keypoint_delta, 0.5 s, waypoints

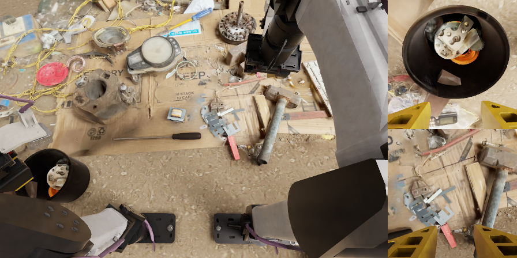R 149 367 298, 5 97 24, 98 0 -19, 33. L -375 400 80, -10 99 -11, 76 0 -65, 44. Camera 573, -2 92 39, 100 2 0

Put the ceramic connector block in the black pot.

L500497501495500503502500497
